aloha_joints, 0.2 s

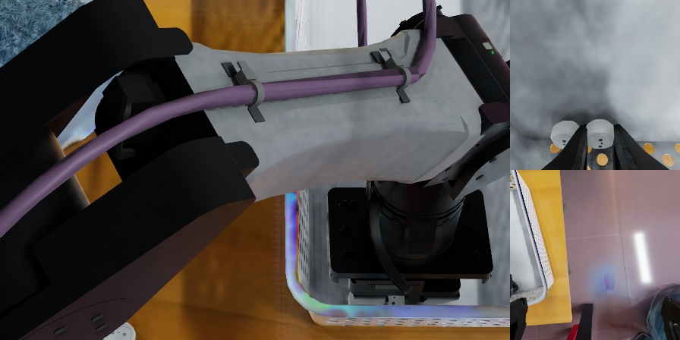R joints -12 75 90 -79 -6 -12, 273 -270 300, 45 1 -89, 2 -100 0, 90. L joints -45 122 82 -58 13 -60, 223 -49 17, -25 -7 -96, 28 -96 0, 16. Camera 25 -6 770, 33 10 -94, 29 -96 0
[-0.788, 2.121, 1.428, -1.005, 0.233, -1.055, 0.18, -0.218, 1.303, 1.566, -1.384, -0.107, -0.214, 1.00]

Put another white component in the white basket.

[-0.774, 2.075, 1.369, -0.982, 0.210, -1.033, 0.11, -0.218, 1.303, 1.566, -1.384, -0.107, -0.214, 1.00]
